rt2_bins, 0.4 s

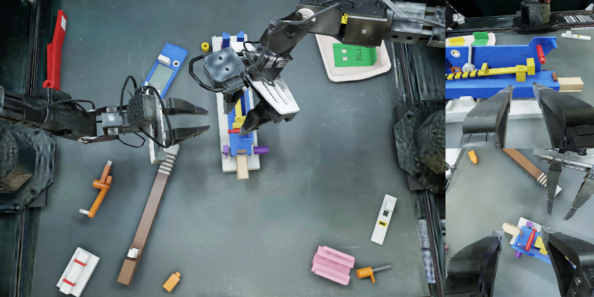R 15 -20 214, -42 46 -78, 87 44 -20, 39. L 47 40 118, 8 -98 -20, -100 -7 -4, 20. Camera -199 8 874, 24 0 -97, -4 -100 -1

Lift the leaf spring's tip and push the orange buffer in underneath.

0 94 141 119 137 125 142 89 129 133 135 148 128 131 172
